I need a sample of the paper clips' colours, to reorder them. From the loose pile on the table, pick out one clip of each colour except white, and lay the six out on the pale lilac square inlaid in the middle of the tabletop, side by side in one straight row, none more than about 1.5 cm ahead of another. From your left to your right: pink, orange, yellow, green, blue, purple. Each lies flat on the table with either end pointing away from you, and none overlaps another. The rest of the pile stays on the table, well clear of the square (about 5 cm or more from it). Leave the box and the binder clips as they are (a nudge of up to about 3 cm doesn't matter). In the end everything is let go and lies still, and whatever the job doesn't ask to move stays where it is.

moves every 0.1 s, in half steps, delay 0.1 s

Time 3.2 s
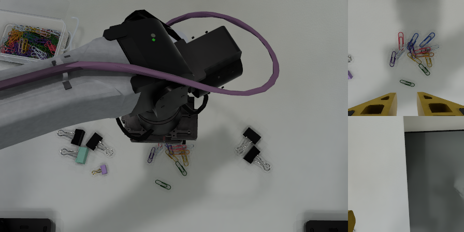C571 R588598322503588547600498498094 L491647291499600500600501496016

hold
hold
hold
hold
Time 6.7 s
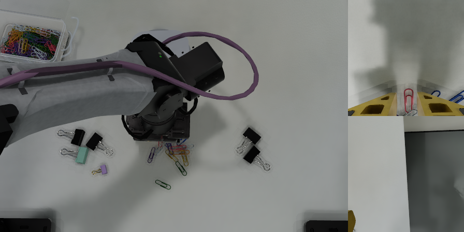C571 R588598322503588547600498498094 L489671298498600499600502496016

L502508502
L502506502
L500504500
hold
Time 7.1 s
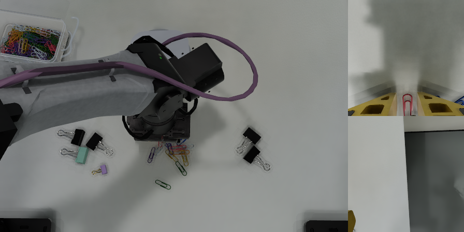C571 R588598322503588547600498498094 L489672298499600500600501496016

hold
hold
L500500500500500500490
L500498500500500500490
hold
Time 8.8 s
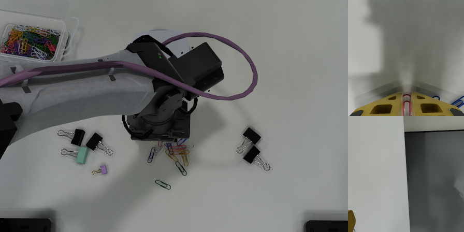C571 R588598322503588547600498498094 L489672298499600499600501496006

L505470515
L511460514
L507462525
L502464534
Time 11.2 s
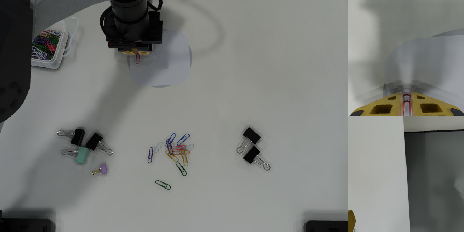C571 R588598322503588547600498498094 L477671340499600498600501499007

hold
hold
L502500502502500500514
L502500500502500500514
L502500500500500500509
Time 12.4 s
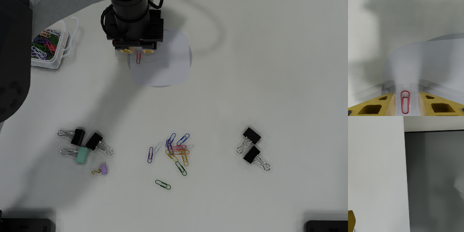C571 R588598322503588547600498498094 L478671340500600499600500499019

L504462475498494502500
L511454457500488500500
L522452429502480500500
L528450408502472500500
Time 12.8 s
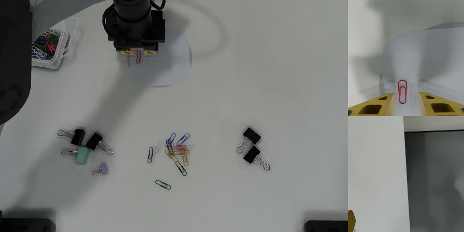C571 R588598322503588547600498498094 L480668336498600498600502501019

L535460388502464500500
L540472383504458499500
L540482373504452499500
L545484374506446497500
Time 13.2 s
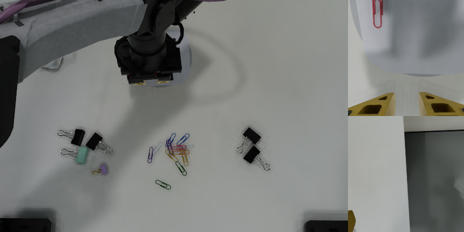C571 R588598322503588547600498498094 L487665316497600496599504513019

L547484378506444497500
L546484380505442495500
L541492389505444495500
L536500394505446495500
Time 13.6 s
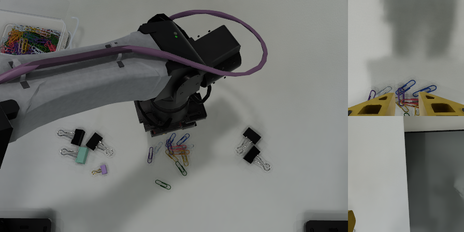C571 R588598322503588547600498498094 L494664297497600497595504529019

L529506414504450497500
L524510429504456497500
L513508457504464497500
L502510475502472498500
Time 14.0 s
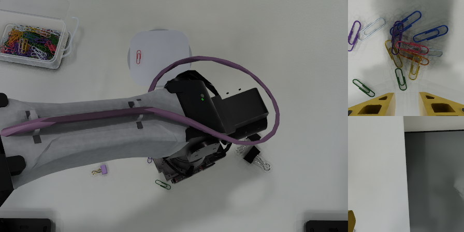C571 R588598322503588547600498498094 L501666282498600499589503545019

L495506493502480500500
L491502497502486500500
L489500498500492500500
L487500498500494502500
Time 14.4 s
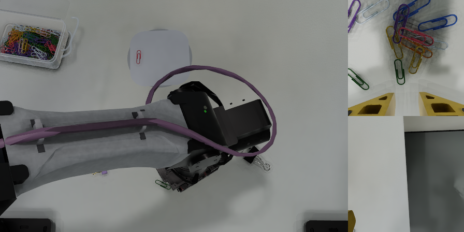C571 R588598322503588547600498498094 L502667280499600499585501552019

L487498498
L489498496
L489498498
L491496497
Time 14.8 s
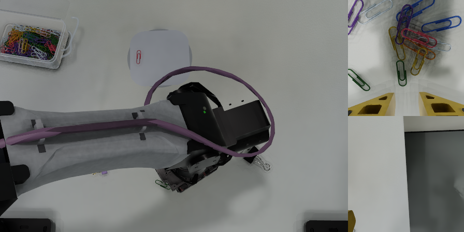C571 R588598322503588547600498498094 L501668280498600499584502554019

L494494501
L498492500
L498494500
hold
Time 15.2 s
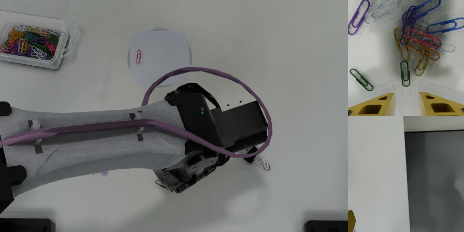C571 R588598322503588547600498498094 L501667280499600499584502554019

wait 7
L502504500
L502508498500498500500
L502514498
L504520499
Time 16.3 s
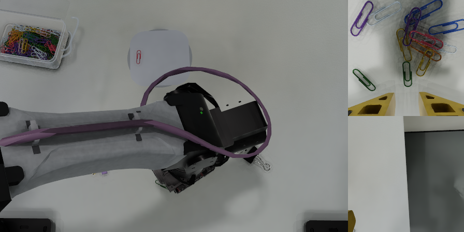C571 R588598322503588547600498498094 L500667280498600499584503554019

L506524501502496498500
L510526500
L510528500
L513526502
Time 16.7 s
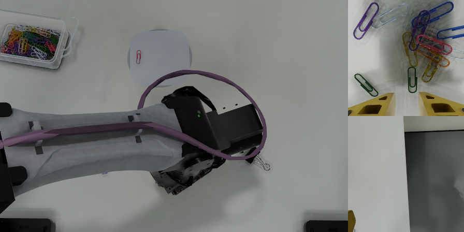C571 R588598322503588547600498498094 L499669280498600499583502556019

L511524502
L508526501
L506524499
L506522499
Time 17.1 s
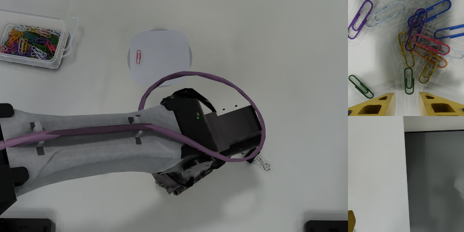C571 R588598322503588547600498498094 L500670280499600500583501556019

L506522499
L504522499
L504522499
L504516499
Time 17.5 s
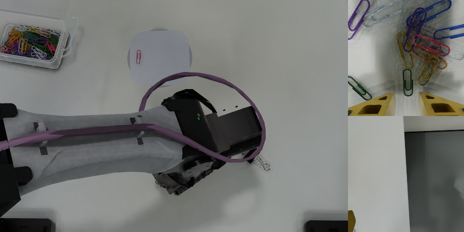C571 R588598322503588547600498498094 L500671280499600500583501556019

L502508500
L502504502
L502500500500500500487
L500498500500500500487
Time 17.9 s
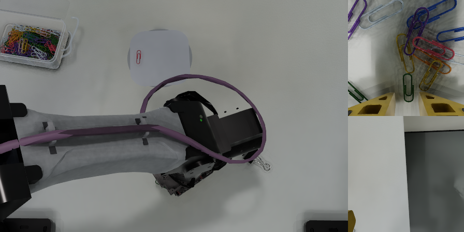C571 R588598322503588547600498498094 L500672280499600500583501556016

L498498498500500502494
L496498499
L496498499
L496498501
L496498501498500502506
L496498501
L496498499
L496498499
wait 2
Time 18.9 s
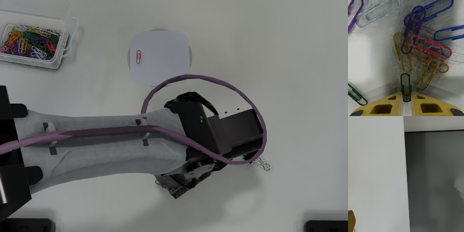C571 R588598322503588547600498498094 L500672280498600500583501556006

hold
hold
L506498501
L506498501
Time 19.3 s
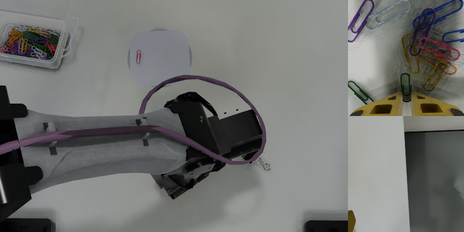C571 R588598322503588547600498498094 L499672279497600500583503556006

L506498501
L506500501
L506500501
L504500501
hold
L504498499
L504496497
L506494497
L506492497
L505486495
L503482493
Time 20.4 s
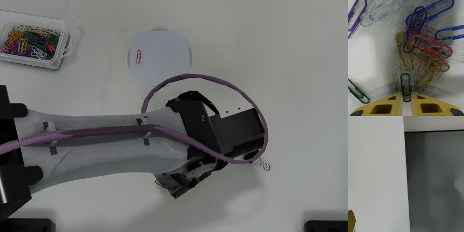C571 R588598322503588547600498498094 L500672280498600500583502556006

L500476490
L499468492
L493468507500502500500
L489470520500506500500
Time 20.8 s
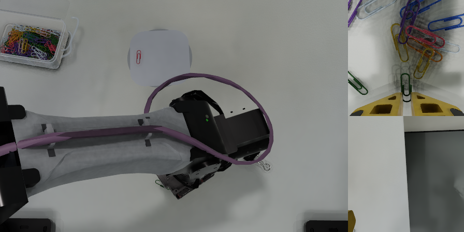C571 R588598322503588547600498498094 L501670279498600500583502555006

L483466552500516500500
L478460583500526498500
L474460614500536498500
L468468628500546500500
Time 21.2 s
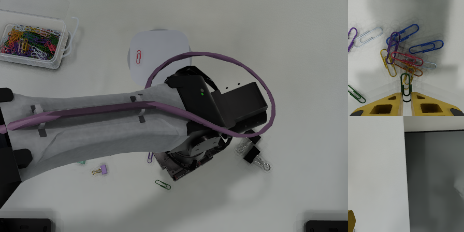C571 R588598322503588547600498498094 L500665291500600501587500550006

L463486633498556502500
L461508635497562507500
L460522629495564507500
L463526624495562505500
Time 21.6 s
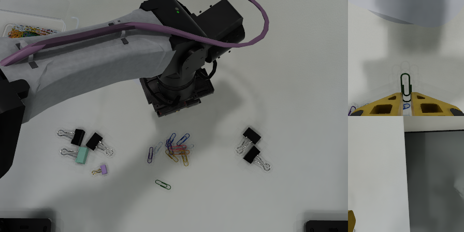C571 R588598322503588547600498498094 L496664312500600501594499533006

L468524607496558503500
L474524594496552503500
L481522562496542503500
L486522537496532503500
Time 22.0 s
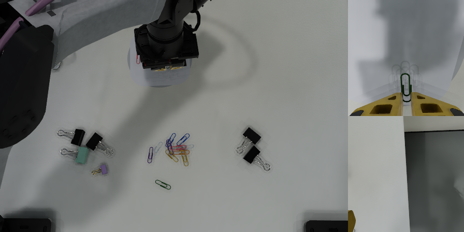C571 R588598322503588547600498498094 L492668332500600501599500510006

L490516512496520503500
L494512503496512501500
L494506503498506500500
L497502505
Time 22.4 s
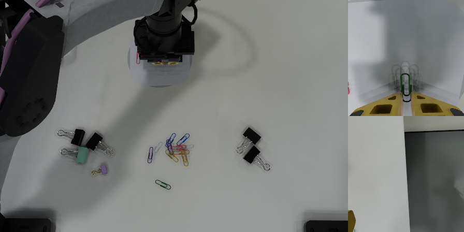C571 R588598322503588547600498498094 L491671334498600499600502500006

L497502505
L497502505
L494502503
L494502503
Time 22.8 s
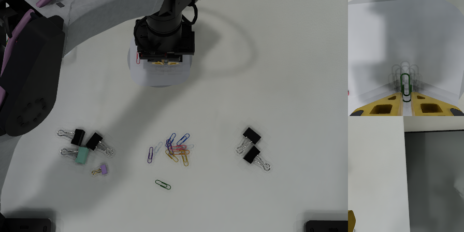C571 R588598322503588547600498498094 L491671334498600499600502499007

L496502503
hold
hold
hold
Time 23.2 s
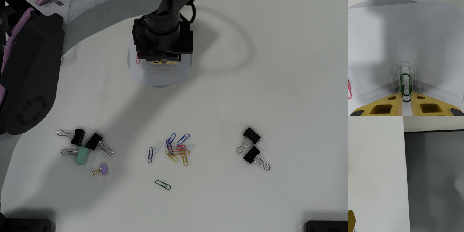C571 R588598322503588547600498498094 L490671335498600499600502499007

hold
hold
L500498500500500500515
L500498500500500500515
L500498500500500500509
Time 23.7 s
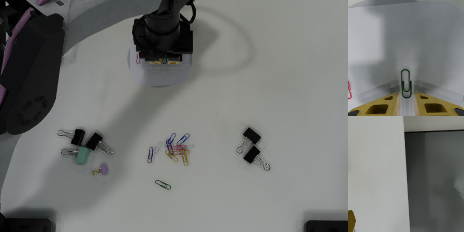C571 R588598322503588547600498498094 L490671335498600499600502499020

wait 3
L500494500
L500490500
L502478498
L501470494
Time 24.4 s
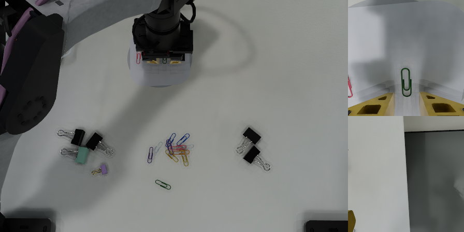C571 R588598322503588547600498498094 L490670335498600499600502499020

L507462468500496500500
L512456443502492498500
L520452405502486498500
L529450375504482497500
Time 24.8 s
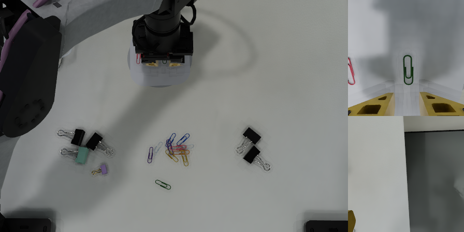C571 R588598322503588547600498498094 L490669330497600497600503500020

L538460359505476495500
L539474355507470493500
L538490359507466493500
L537498365507464493500
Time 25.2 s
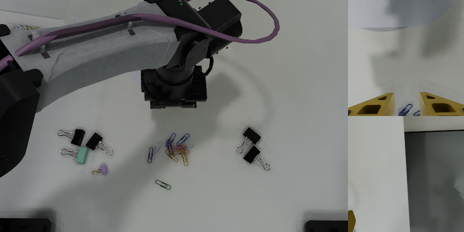C571 R588598322503588547600498498094 L495665306495600497600505505020

L535504386507466493500
L530508403506468491500
L522506439506472491500
L514502465505476491500
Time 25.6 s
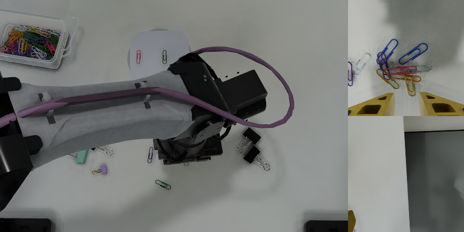C571 R588598322503588547600498498094 L500668285494600497599506515020

L510494488505482491500
L505492495505488493500
L501490496503492493500
L499490496503494495500
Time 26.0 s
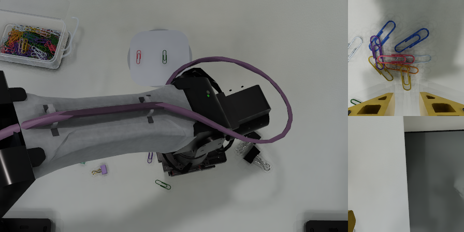C571 R588598322503588547600498498094 L501669285496600498598504521020

L499490496503496495500
L499488494503496495500
L499490496
L502492498
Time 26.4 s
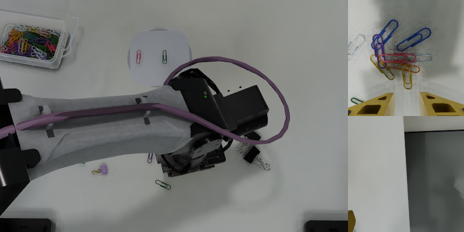C571 R588598322503588547600498498094 L500668284498600499597502523020

hold
hold
hold
hold
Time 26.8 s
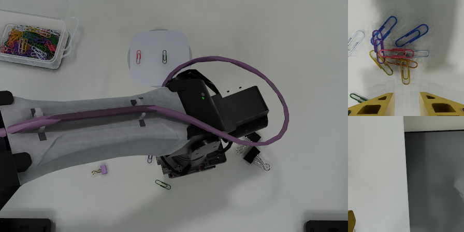C571 R588598322503588547600498498094 L501667284499600499597501524020

L498508500
L500514498500498502500
L500520498
L500526500500496502500
L500530502
L498532502500496502500
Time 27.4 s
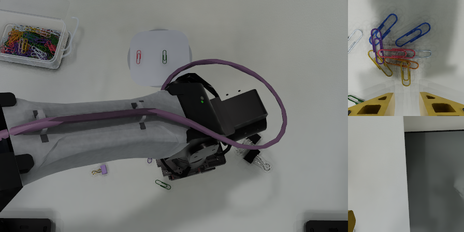C571 R588598322503588547600498498094 L501668283500600499597501525020

L498530502
L496530501
L498524502
L498522502
